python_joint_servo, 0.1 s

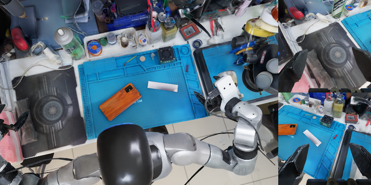R joints 37 -61 -96 -37 65 81 57, 162 -280 169, 75 31 -59, 38 -93 -1, 77. L joints 18 82 64 5 -29 54 -85, 231 350 151, 69 -41 -60, -48 -88 5, 82. Camera 56 -35 850, 19 -4 -98, -23 -97 -1
right.servo_j([0.639, -1.062, -1.678, -0.652, 1.134, 1.422, 0.998])
right.gripper.move(0.077)
left.servo_j([0.323, 1.436, 1.115, 0.084, -0.501, 0.944, -1.478])
left.gripper.move(0.082)

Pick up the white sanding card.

right.servo_j([0.537, -0.873, -1.338, -0.763, 1.019, 1.131, 1.033])
right.gripper.move(0.047)
